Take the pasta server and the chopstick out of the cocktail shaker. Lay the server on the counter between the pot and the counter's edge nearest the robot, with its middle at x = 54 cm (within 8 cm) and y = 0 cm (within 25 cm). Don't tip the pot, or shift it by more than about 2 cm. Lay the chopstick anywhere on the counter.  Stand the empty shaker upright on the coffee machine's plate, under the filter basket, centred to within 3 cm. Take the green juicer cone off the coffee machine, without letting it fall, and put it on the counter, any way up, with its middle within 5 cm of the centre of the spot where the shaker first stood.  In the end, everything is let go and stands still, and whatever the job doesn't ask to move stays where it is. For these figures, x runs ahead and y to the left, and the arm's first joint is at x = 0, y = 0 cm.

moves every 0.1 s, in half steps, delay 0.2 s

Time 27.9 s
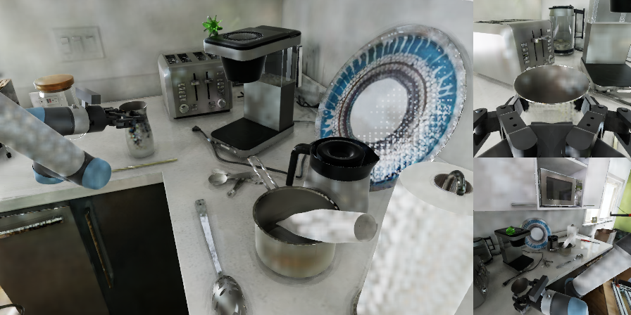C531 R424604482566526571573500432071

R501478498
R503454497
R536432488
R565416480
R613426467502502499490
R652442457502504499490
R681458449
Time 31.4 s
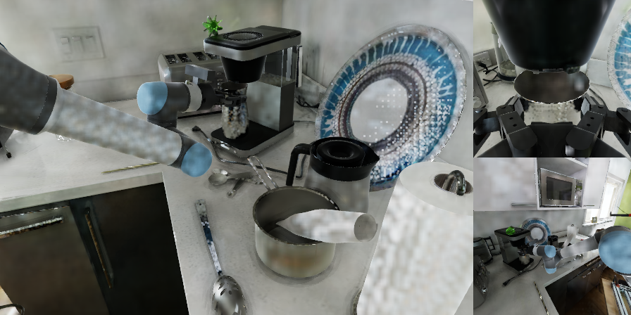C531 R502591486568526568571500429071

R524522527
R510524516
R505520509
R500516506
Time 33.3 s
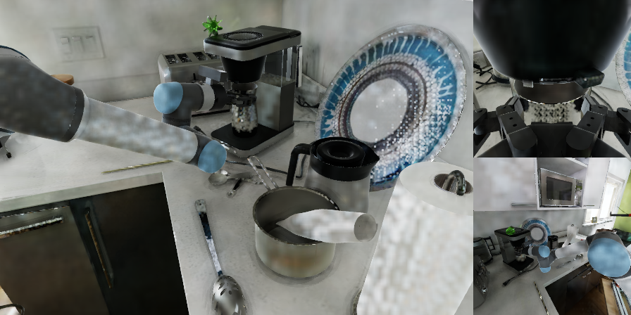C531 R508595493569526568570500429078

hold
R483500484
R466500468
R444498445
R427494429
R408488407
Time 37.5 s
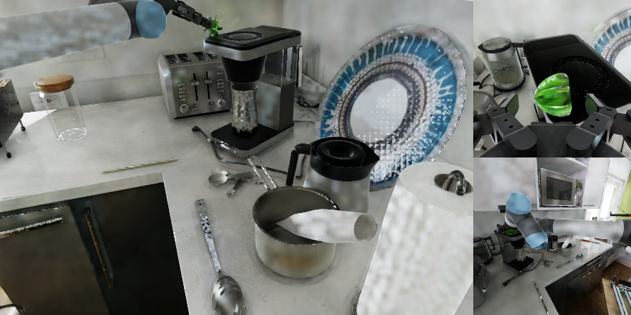C531 R482543494578552536542500409085

R518508505500500500460
R511504501
R506500500502500499460
R504500499502500499460
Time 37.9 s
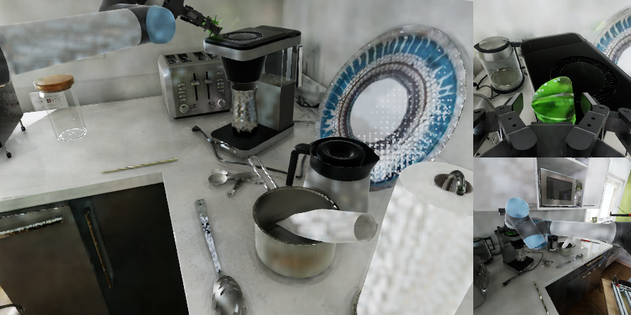C531 R486546496578552536542500409066

R504500499500500500460
R502500499500500500460
R502502499500500500460
hold
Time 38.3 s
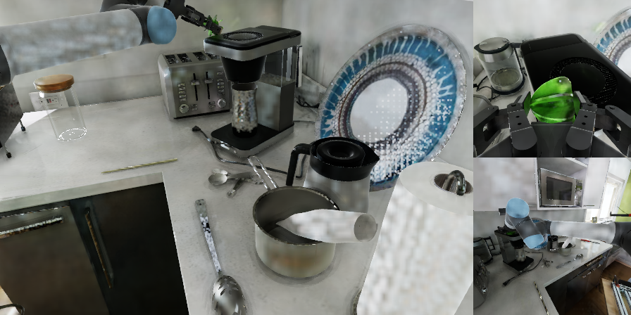C531 R487545496578552536542500409054

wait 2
R486484493
R472468487
R441460473500496500490
R414454459500494500490
R377466444501488502490
R347478432499484502490
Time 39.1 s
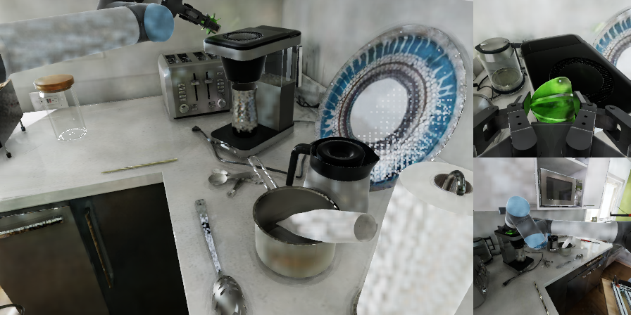C531 R485544495577552536543500409054

R330516430499480502490
R325552433499478502490
R339598448499476502490
R355634462499476502490
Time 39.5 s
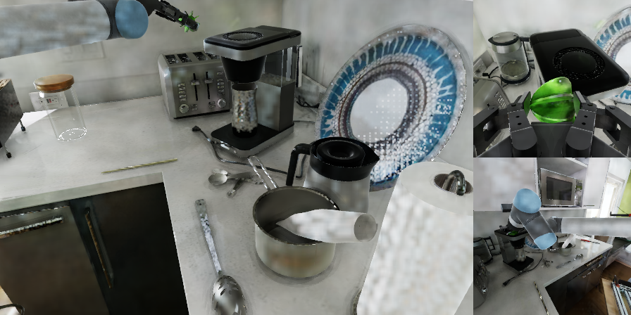C531 R469542488575553540548500412054

R373658474499476502490
R386674483499476502490
R393682487501478502490
R396686491501478502490
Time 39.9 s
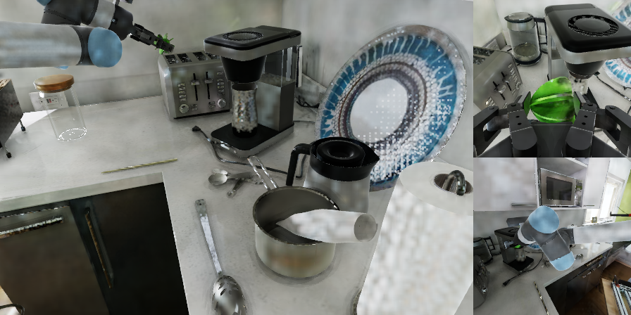C531 R451557483570554547556500417054

R398688492501478502490
R398692492499478502490
R401694494499478502490
R405694495498478501490
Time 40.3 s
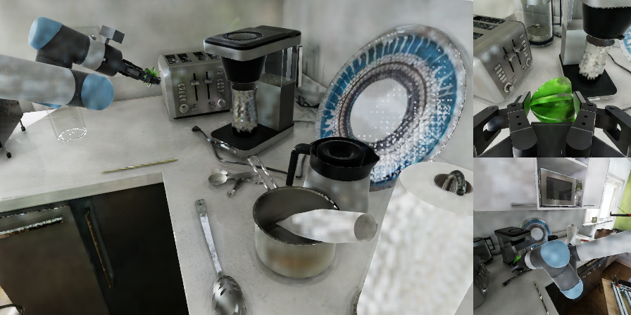C531 R441577482565555552562500422054

R418680495498480501490
R432666495498484501490
R449648495498488501490
R462634496498492501490
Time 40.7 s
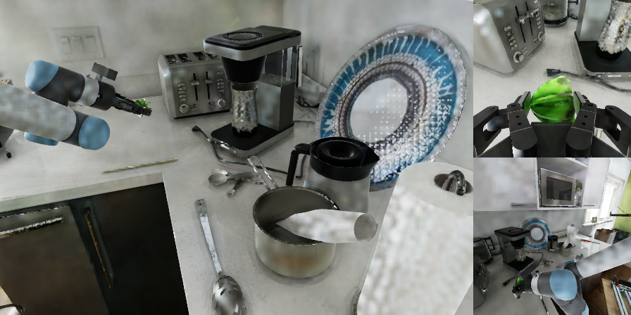C531 R429602482560555558570500428054

R472624497
R481618499
R487600499
R492582500
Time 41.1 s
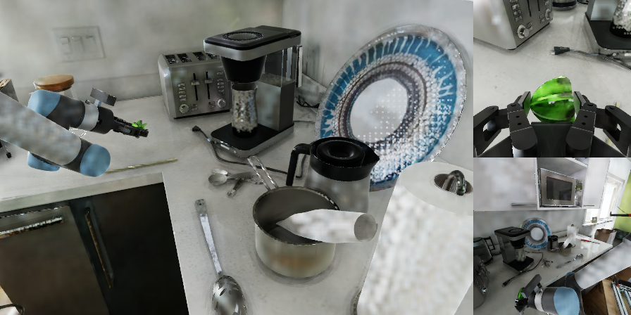C531 R424619481557556560572500431054

R494556500
R494534500
R496518499
R496510499
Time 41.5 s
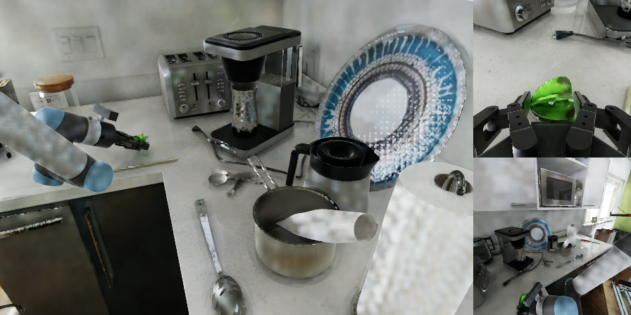C531 R423630481557556560573500431054

R496504499
hold
hold
hold
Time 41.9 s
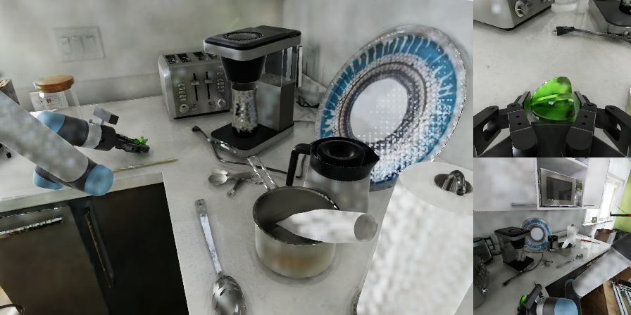C531 R423632481557556560573500432054

hold
R502496501
R502496501
R502496501
R502496501
R502494501
R502496501
R502496501
hold
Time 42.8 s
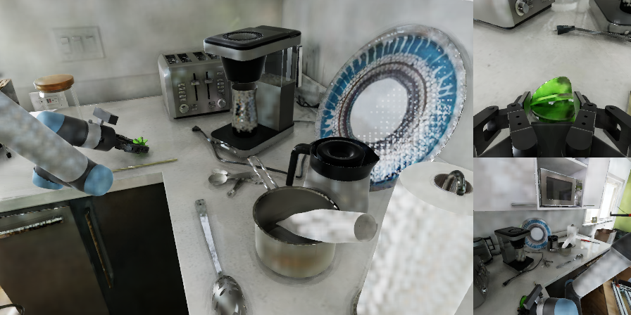C531 R422632481557556560573499432054

hold
hold
R500500500500498500531
R499500498500498500531
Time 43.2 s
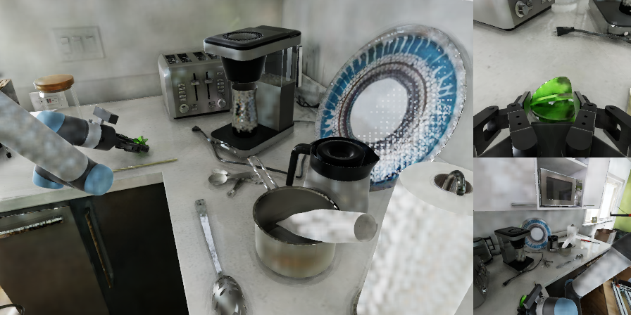C531 R423631481557556560573499432054

R498500499500500500531
R498502499500500500531
R488490487500500500528
R477478475500500500513
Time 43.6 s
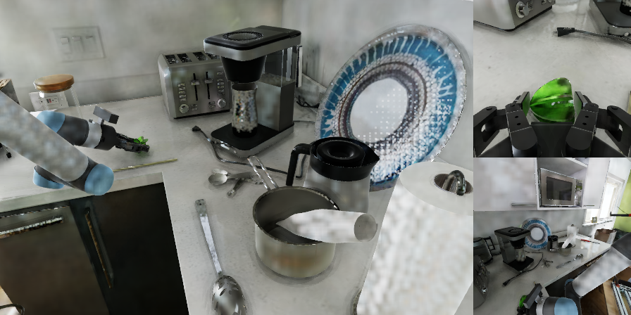C531 R423631481557556561573500432064

R465454464
R457434456
R454404454
R454382454
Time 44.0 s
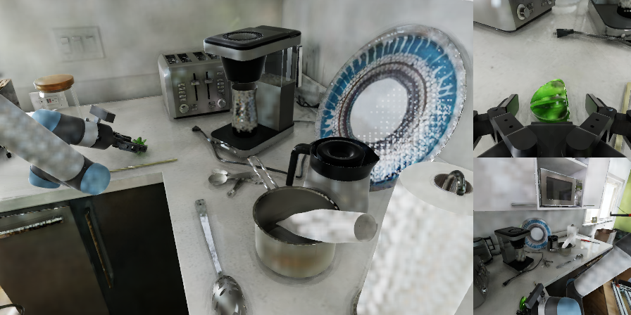C531 R421629480557556561573500432085

R460378459
R465380464
R473404470
R479426477
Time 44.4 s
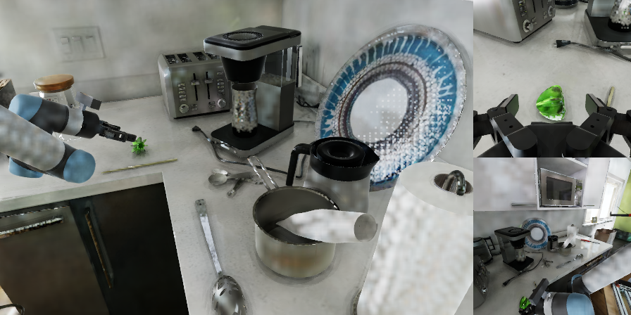C531 R416615474557556561573500432085

R486454485
R489474491
R493488496
R495496497
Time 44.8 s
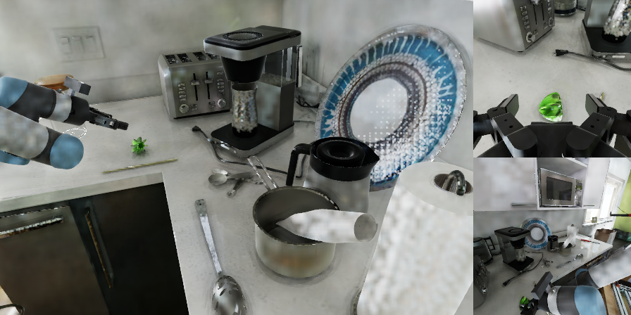C531 R413605471557556561573500432085

hold
hold
hold
hold
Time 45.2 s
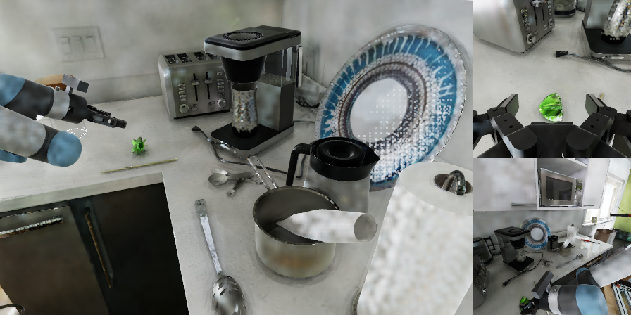C531 R413604471557556561573500432085

hold
hold
hold
hold
